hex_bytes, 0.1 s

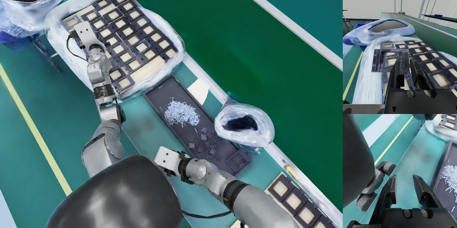R -34 578 41, -68 69 27, 36 -1 93, 34. L -299 531 495, -36 24 90, 92 -7 39, 15. Camera 663, 0 95 31, 100 0 0

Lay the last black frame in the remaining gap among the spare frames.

8008008008008008008EA7718178068967357A3FFF
